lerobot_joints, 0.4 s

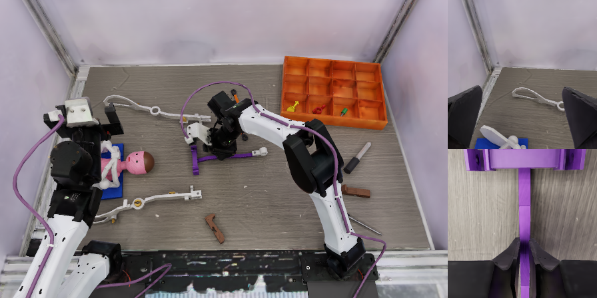R joints 38 128 98 -46 -23 -55, 343 15 26, -6 47 -88, 99 10 -1, 11. L joints -9 42 35 15 -17 7, 316 312 329, 98 15 14, 16 -98 -8, 89. Camera -162 -9 962, 49 1 -87, -1 -100 -2
{"right_j1.pos": 37.8, "right_j2.pos": 127.5, "right_j3.pos": 98.1, "right_j4.pos": -45.6, "right_j5.pos": -23.1, "right_j6.pos": -54.5, "right_grip.pos": 12, "left_j1.pos": -8.7, "left_j2.pos": 41.9, "left_j3.pos": 35.1, "left_j4.pos": 15.1, "left_j5.pos": -17.0, "left_j6.pos": 7.1, "left_grip.pos": 100}

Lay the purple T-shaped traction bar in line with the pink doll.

{"right_j1.pos": 37.6, "right_j2.pos": 127.8, "right_j3.pos": 99.4, "right_j4.pos": -45.7, "right_j5.pos": -23.8, "right_j6.pos": -55.2, "right_grip.pos": 0, "left_j1.pos": -8.7, "left_j2.pos": 41.9, "left_j3.pos": 35.1, "left_j4.pos": 15.1, "left_j5.pos": -17.0, "left_j6.pos": 7.1, "left_grip.pos": 100}
